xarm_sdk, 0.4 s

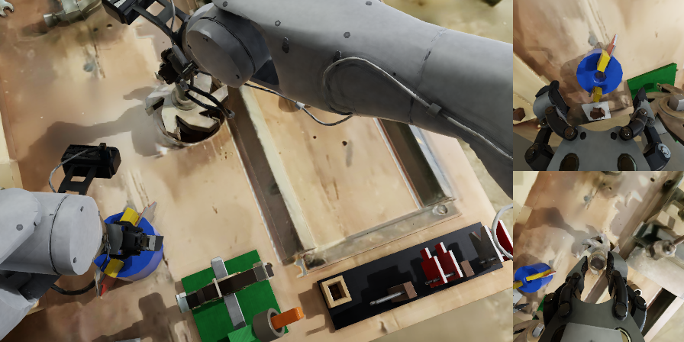R 623 44 177, 48 33 -82, 57 -83 0, 33. L 405 200 101, 14 -6 -99, -35 -94 0, 119. Camera 223 42 798, 30 -9 -95, -29 -96 0
right.set_servo_cartesian([623.3, 44.1, 176.9, 179.9, -35.3, 34.5])
right.set_gripper_position(234)
left.set_servo_cartesian([405.0, 200.2, 101.5, 179.8, -8.9, -20.3])
left.set_gripper_position(841)

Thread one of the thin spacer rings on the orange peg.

right.set_servo_cartesian([611.0, 42.3, 215.2, 181.8, -36.7, 34.4])
right.set_gripper_position(201)
left.set_servo_cartesian([404.9, 200.4, 101.4, 179.8, -8.9, -20.4])
left.set_gripper_position(847)
